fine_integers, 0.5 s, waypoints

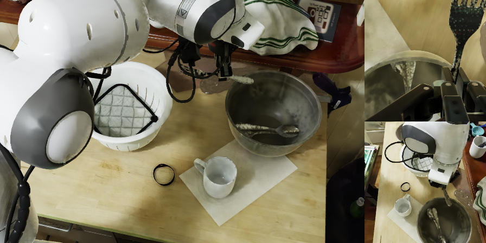R 604 -160 224, 4 -5 -100, 89 45 1, 10. Camera -53 -310 1025, 51 20 -84, 37 -93 0
60389,-15982,22393,16121,26260,-371,1012

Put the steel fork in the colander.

49128,5524,22838,17420,27335,1052,13
